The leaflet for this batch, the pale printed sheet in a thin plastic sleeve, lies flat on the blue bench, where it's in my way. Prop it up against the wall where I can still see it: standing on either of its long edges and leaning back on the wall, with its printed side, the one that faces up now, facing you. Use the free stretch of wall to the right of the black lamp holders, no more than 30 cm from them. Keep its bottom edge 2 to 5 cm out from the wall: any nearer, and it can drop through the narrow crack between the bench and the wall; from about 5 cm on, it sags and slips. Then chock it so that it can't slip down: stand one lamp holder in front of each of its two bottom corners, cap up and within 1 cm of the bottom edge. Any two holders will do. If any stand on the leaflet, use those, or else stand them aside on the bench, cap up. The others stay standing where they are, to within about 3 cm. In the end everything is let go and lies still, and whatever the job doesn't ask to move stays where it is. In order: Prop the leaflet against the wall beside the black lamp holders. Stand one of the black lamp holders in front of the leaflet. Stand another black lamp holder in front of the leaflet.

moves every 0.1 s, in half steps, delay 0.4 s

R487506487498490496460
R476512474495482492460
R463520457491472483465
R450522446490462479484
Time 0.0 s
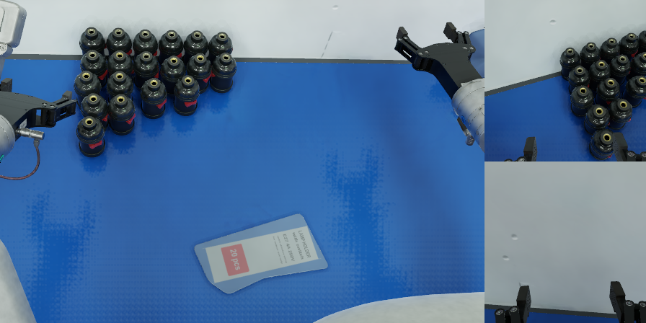C561 R592669402480526595598497521071e615667261 L458673364515558580599498483071e480667247

R448526440488458477494
R449526438488460477500
R449526438488460477500
R447526438488458477500
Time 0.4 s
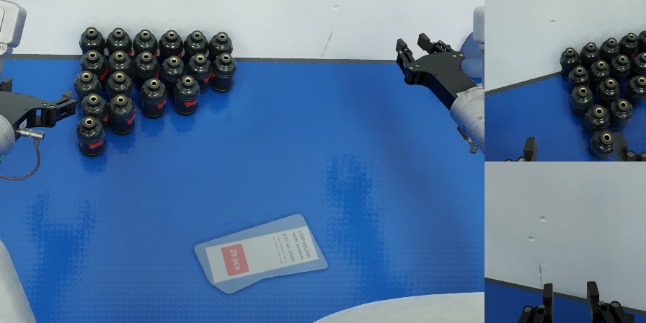C561 R585671396467532589592492537028e622666259 L458673364515558580599498483071e480667247

R450524442490458477500
R450524442490458477500
R448526442490458477500
R448524444490458479500
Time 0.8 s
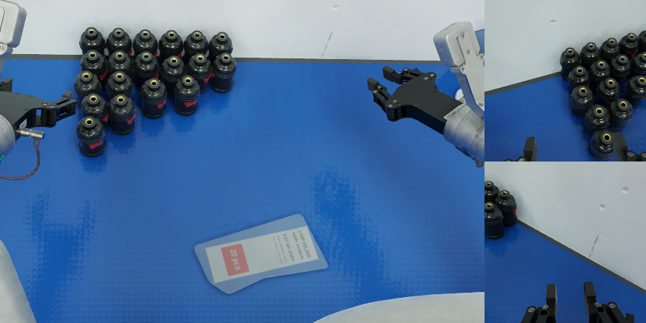C561 R575677384450544575578484561024e633662260 L458673364515558580599498483071e480667247

R450528446490458479500
R452532448490458477500
R450534446490458477500
R448534448490460479500
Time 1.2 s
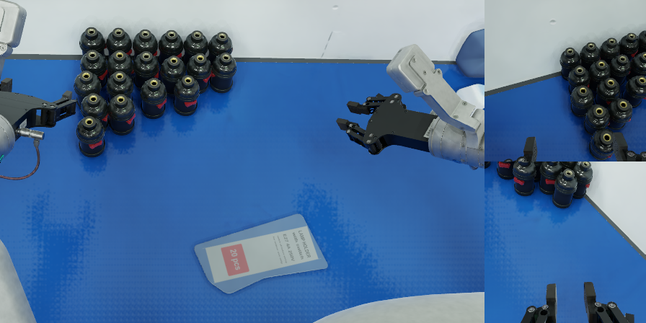C561 R562684369437561549548481586024e643655268 L458673364515558580599498483071e480667247

R448536448490460479500
R444538446490458479500
R444540448492458479500
R446538450491460481500
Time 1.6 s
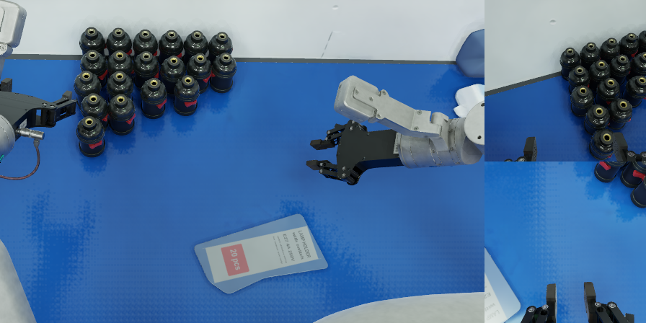C561 R552690357436572526520483597024e645651278 L458673364515558580599498483071e480667247

R453532458491466485500
R459528465493472487500e463474561
R472520476497480490500e476470552
R484510493501486492500
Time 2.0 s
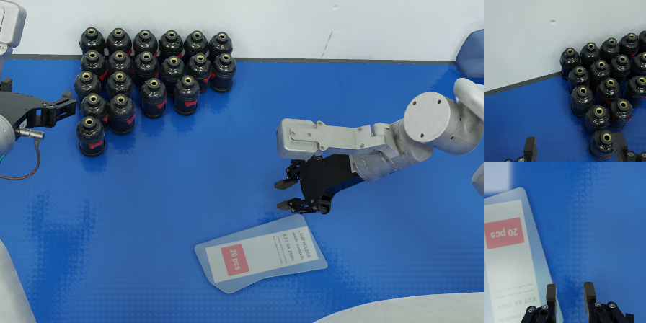C561 R541701343446584498485493599024e638648292 L458673364515558580599498483071e480667247

R490504499500494496500
R496500498
R500500500
hold
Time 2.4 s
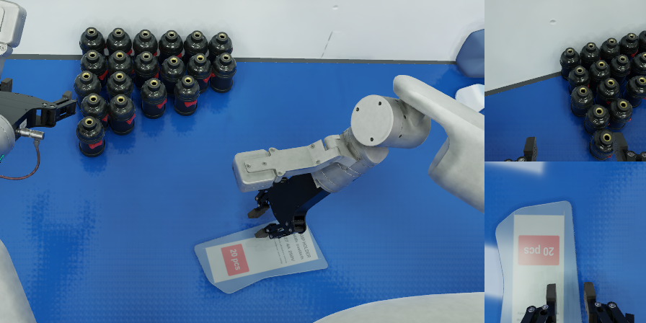C561 R534707336455588485467499594024e632645302 L458673364515558580599498483071e480667247

hold
R502512504
R502522506
R502524506498498500500
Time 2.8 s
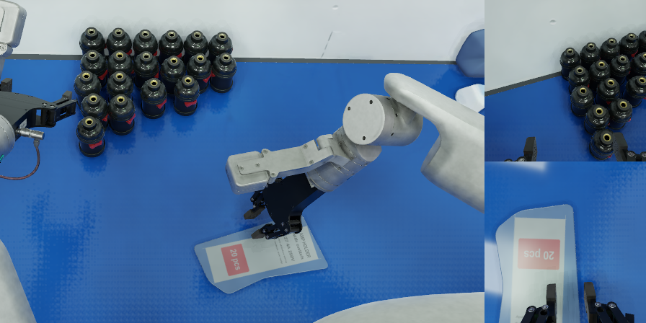C561 R533707336456588484465500594024e630644303 L458673364515558580599498483071e480667247

R500516502e501486514
R500512502e505482516
R505512510
R503514508
R500510504
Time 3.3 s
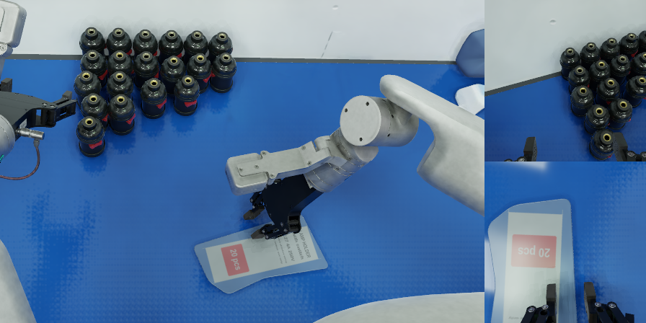C561 R533710337456588484465500594024e629645304 L458673364515558580599498483071e480667247

R498510500
R498512500e501490508
R500510498500500500476e503490508
R504502506502500500476
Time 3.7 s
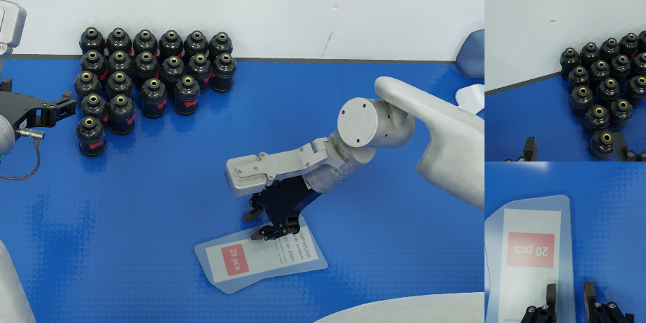C561 R534713337457588483464501593024e629643306 L458673364515558580599498483071e480667247

R502500504500500500487
R502500502500500500492
R500500500500500500492
R500500500500500500492
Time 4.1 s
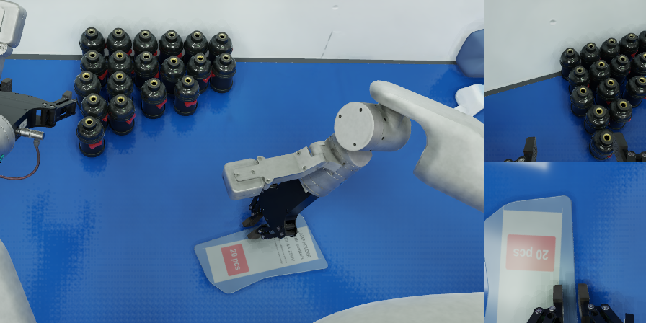C561 R533714337456588483464501593011e629642307 L458673364515558580599498483071e480667247

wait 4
R509476511504502502492
R518452523510502503492
R531422542516504503492
R538406551520506505492
R547408566529506508492
